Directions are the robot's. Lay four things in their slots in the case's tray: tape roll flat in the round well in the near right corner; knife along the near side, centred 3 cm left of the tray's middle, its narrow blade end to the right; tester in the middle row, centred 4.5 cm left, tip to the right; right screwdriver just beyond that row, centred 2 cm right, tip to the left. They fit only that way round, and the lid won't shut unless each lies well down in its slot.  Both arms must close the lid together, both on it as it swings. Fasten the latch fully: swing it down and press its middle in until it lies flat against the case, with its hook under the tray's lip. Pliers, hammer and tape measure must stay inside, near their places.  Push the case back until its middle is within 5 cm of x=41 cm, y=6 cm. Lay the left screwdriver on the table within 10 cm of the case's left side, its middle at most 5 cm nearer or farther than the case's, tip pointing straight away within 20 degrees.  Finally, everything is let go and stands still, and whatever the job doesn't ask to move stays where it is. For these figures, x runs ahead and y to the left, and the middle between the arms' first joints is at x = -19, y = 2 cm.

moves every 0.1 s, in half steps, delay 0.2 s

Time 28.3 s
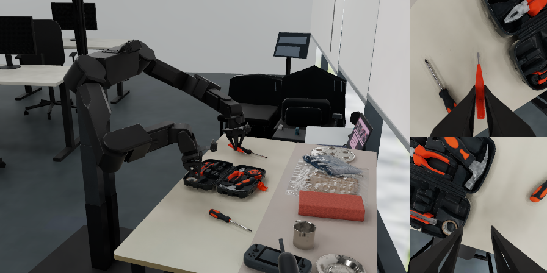C520 R493680643530596499493501400050e424628593 L533685724510597479413498450015e491624803

R533490416500532500500 L472482439498542497490
R531490417500532500500 L473480438496542498490
R532490414497534499500e507476493 L476480439498540497490
R534490417497532499500e513474494 L479484447498538497490
R534490417497530499500 L478486445498538497490
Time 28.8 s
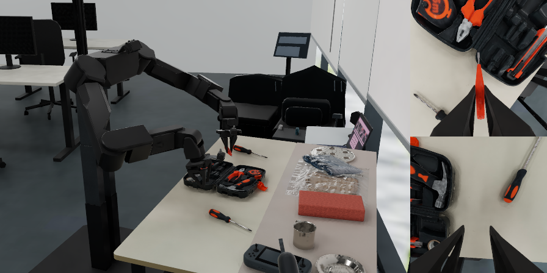C520 R499681626525596492467501405046e424626592 L523684712501597475401498486015e496623796

R528496424501532502500 L481486446499538496490
R529496428500530500500 L480486444498538497490
R534492432500528500500 L480484444498538497490
R528490467502516499500 L493488464499522496490
R523496480501512497500 L494490466499520496490
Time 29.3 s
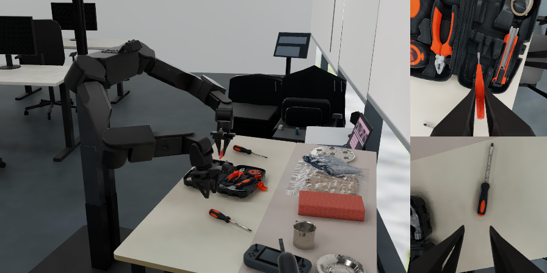C520 R504682606520597485444499417046e425623591 L514683701492596475402498522015e500622786

R519502485501510497500 L488492464499526498490e518480459
R517504489502506499500 L493490464499520498490
R513506494502504499500 L498492468499516496490
R512508497 L500502478498514497490
R512506499502502499500 L501506483501510497490
